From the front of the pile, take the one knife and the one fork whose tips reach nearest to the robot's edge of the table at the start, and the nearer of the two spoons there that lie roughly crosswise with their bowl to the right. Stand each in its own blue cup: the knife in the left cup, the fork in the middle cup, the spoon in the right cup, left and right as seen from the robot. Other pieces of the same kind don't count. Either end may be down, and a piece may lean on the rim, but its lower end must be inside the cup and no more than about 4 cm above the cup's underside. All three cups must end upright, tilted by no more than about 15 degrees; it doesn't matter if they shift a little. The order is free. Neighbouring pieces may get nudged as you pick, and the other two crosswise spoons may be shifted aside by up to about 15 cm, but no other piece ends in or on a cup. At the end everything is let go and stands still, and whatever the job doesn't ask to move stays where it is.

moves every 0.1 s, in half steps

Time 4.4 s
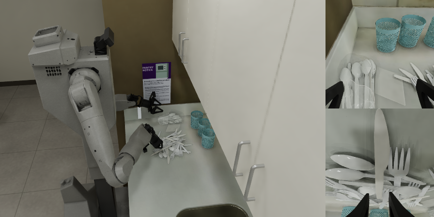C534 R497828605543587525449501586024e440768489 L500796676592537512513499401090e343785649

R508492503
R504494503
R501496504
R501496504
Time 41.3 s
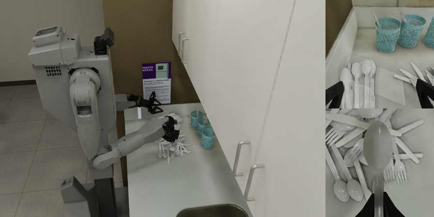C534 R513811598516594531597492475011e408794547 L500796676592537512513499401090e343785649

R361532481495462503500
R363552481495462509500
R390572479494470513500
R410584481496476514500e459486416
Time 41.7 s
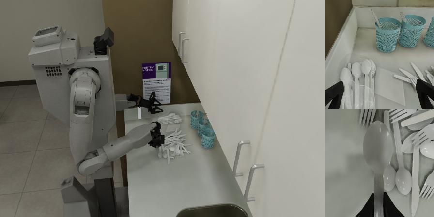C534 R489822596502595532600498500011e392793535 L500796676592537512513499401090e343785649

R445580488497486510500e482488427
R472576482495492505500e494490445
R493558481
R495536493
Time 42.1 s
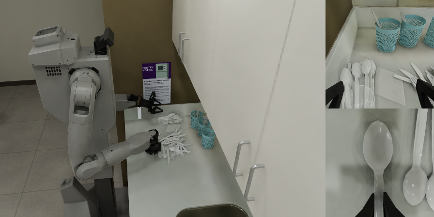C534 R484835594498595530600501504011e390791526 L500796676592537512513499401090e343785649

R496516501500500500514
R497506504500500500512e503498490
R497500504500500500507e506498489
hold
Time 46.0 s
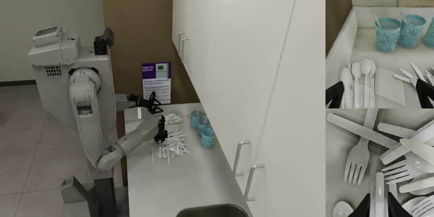C534 R495833620499598518600500504021e412794543 L500796676592537512513499401090e343785649

R500510500500498500500e485502518
R497512504
R497514504
R502516500
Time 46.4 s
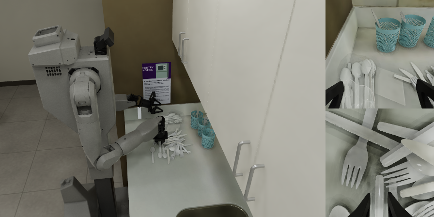C534 R495835620499598518600500504021e410794545 L500796676592537512513499401090e343785649

R500518498
R498510500500500500485
R500504500500500500485
R502500500500500500495
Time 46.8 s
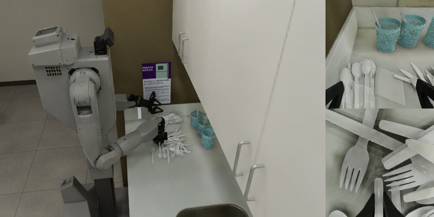C534 R494837620499598518600500504010e409794545 L500796676592537512513499401090e343785649

hold
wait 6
R500494502506500501500
R500488502510500501500
R502474502516500498500
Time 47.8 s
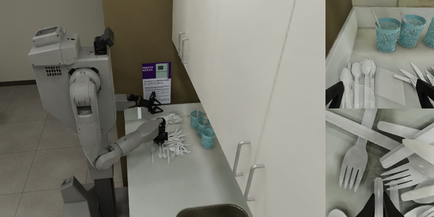C534 R495836620498597523600501504010e409794545 L500796676592537512513499401090e343785649

R499464504520500499500
R503452505527502498500
R510442503529504496500
R525426506540510491500
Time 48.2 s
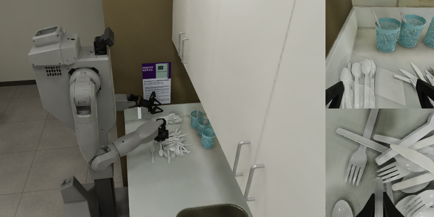C534 R497826621500591542600499502010e404794546 L500796676592537512513499401090e343785649

R539414509548514487500e471500508
R558408506551522483500e473500520
R568410501551524483500
R577414495549528485500
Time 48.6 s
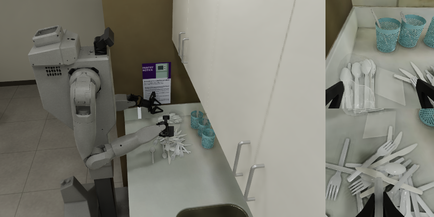C534 R511808620520569569598489483010e400794550 L500796676592537512513499401090e343785649

R575416498546526488500
R581418499544524490500e518498531
R592420495542526490500e532498519
R607428487534526489500
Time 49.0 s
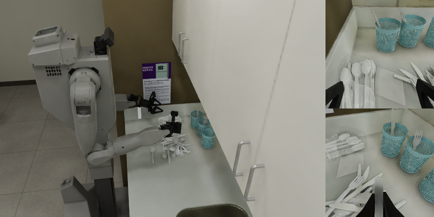C534 R528792619538543581592490462010e403793559 L500796676592537512513499401090e343785649

R617434484532528490500
R620436511529524494500e579490525
R621436527525518497500e594488507
R625454517514514498500
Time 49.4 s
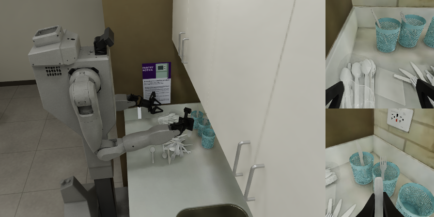C534 R552782621553526581584497446010e418791565 L500796676592537512513499401090e343785649

R636462507510518499500
R607472527508510501500e595476499
R581474544506502501500e583478481
R551490523
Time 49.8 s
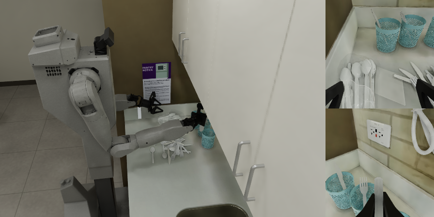C534 R571776627557522579581500441010e434787566 L500796676592537512513499401090e343785649

R546498490
R519502495e517496480
R504502503e507500481
hold
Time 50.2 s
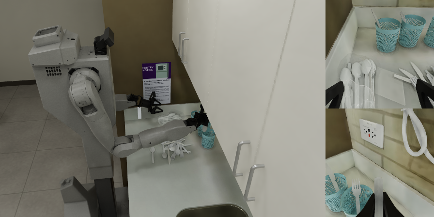C534 R575777627558523578580500441010e438786564 L500796676592537512513499401090e343785649

R503500492
R503500494
hold
hold
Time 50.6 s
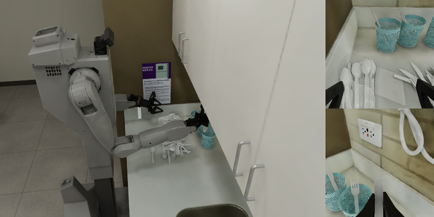C534 R575777626558523578580500440010e439786564 L500796676592537512513499401090e343785649

hold
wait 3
R507500505
R515500508
R533506521
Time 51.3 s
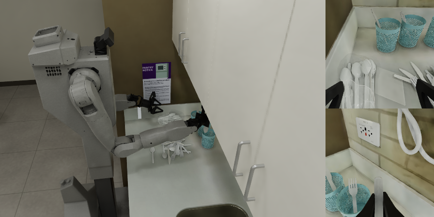C534 R577778626559523578580500440010e441785564 L500796676592537512513499401090e343785649

R548510533e549480493
R543542528e543484484
R526570514
R514590484
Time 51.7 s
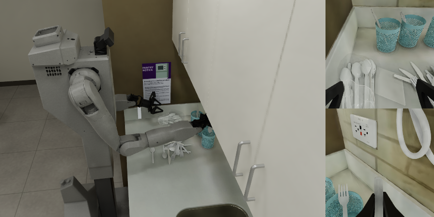C534 R585786631559522578580499440010e447782563 L500796676592537512513499401090e343785649

R497602481
R488584488e492508473
R487570490e494506471
R492550487
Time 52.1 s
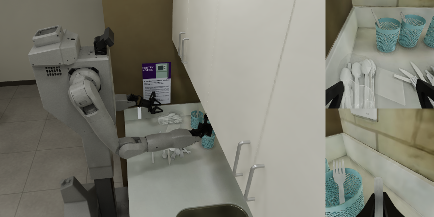C534 R583802630558523578580499441010e446784559 L500796676592537512513499401090e343785649

R498532486
R499514494502502500514
R498504500502500500514
R498502502502500500509
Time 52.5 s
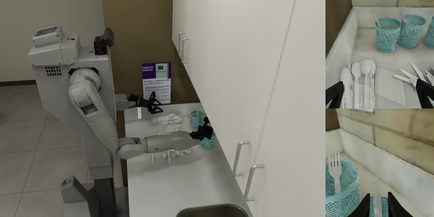C534 R583804628559523578580499440022e446784559 L500796676592537512513499401090e343785649

R500502502
hold
hold
hold
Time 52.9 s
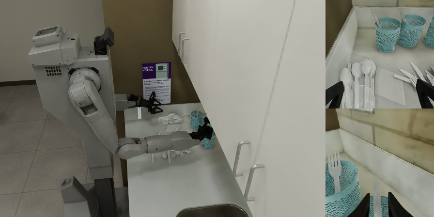C534 R583805628559523578580500440022e445784558 L500796676592537512513499401090e343785649

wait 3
R491494493
R484490484
R465480463500500500508
R451472447498500500508
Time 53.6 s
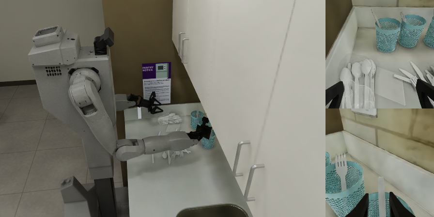C534 R578801625558522578580500440027e441786556 L500796676592537512513499401090e343785649

R437466431498500500511
R427468427498500502507e429526432
R425468433498500502510e428522435
R426470437498500500508
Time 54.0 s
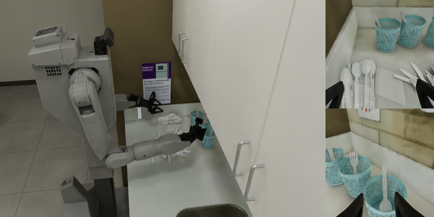C534 R565793611559522578580500440039e428791545 L500796676592537512513499401090e343785649

R446482456498500500507
R463492475
R481500491
R494498497
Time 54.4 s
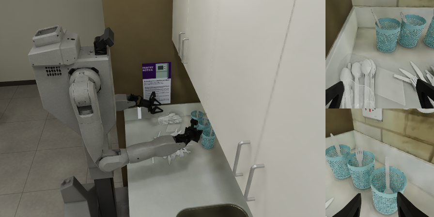C534 R559792607559523578580500440043e421792541 L500796676592537512513499401090e343785649

R498496500
hold
hold
hold
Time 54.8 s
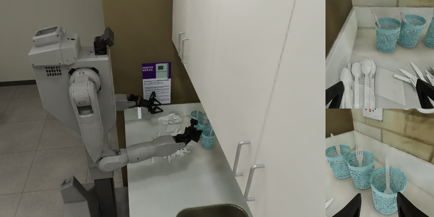C534 R559792607559523578580500440043e421792541 L500796676592537512513499401090e343785649

hold
hold
hold
hold
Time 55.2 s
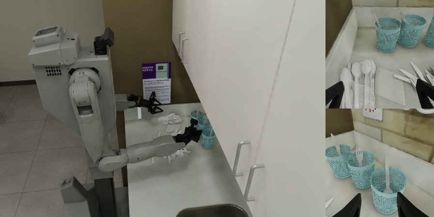C534 R559792606559523578580500440043e421792541 L500796676592537512513499401090e343785649

hold
hold
hold
hold
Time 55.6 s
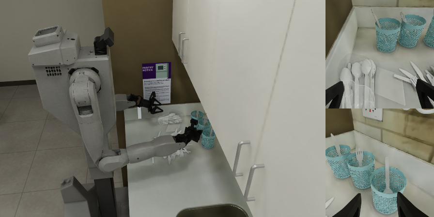C534 R559792606559523578580500440043e421792541 L500796676592537512513499401090e343785649

done
